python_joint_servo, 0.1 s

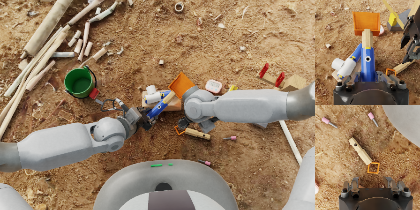R joints 20 59 -93 99 -55 34 -41, 362 -102 167, 2 2 -100, -57 82 1, 55. L joints 9 -40 69 -110 -70 24 -23, 395 32 209, 41 -45 -79, -74 -67 0, 32. Camera 148 25 1255, 26 0 -97, -2 -100 0
right.servo_j([0.352, 1.023, -1.629, 1.728, -0.959, 0.601, -0.723])
right.gripper.move(0.055)
left.servo_j([0.155, -0.693, 1.196, -1.915, -1.220, 0.420, -0.405])
left.gripper.move(0.032)

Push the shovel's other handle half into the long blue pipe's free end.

right.servo_j([0.377, 1.063, -1.748, 1.702, -1.126, 0.606, -0.562])
right.gripper.move(0.056)
left.gripper.move(0.000)
